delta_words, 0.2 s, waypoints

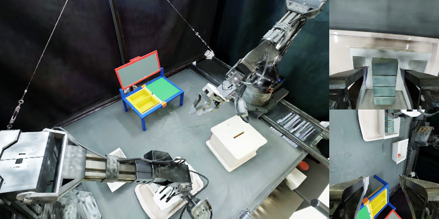R 109 479 394, -65 70 -30, -57 -71 -42, 54. L 20 637 182, -9 99 10, -75 0 -67, 51. Camera 681, 0 76 65, 100 0 0

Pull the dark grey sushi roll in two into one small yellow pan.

R down 1 near 1 tipaway 0 open 1 L left 2 down 1 away 1 ccw 1 close 3
